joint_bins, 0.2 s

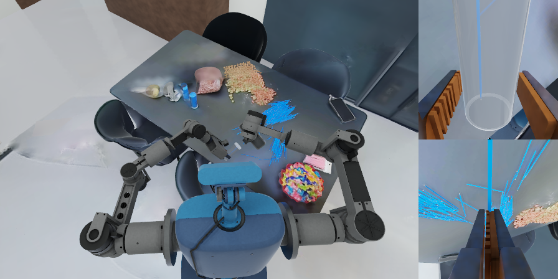R joints 23 89 -66 61 95 -59, 483 -181 134, 50 -28 -82, 77 58 28, 0. L joints -15 99 -44 -116 64 20, 421 -41 58, -9 -59 -80, -89 -31 33, 38. Camera -113 48 1114, 51 0 -86, -4 -100 -2

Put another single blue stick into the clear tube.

128 139 118 105 141 139 0 128 128 128 128 128 128 96
